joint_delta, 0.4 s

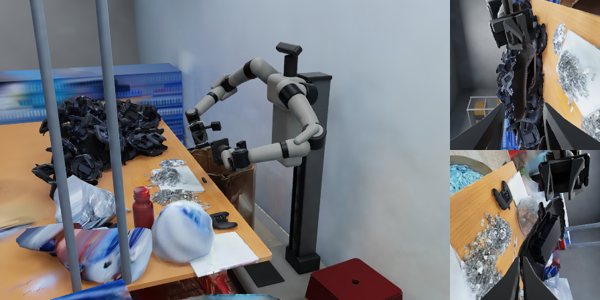R joints -37 59 -55 -101 -33 -51 0, 387 -50 200, 9 96 -28, 32 23 92, 3. L joints -13 63 -20 -108 -42 -64 6, 393 109 229, 12 -98 -15, -11 13 -98, 36. Camera 933 1689 832, -33 -88 -34, -94 35 0

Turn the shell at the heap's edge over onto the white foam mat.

R500500500500500500500498 L480508482461525550443501
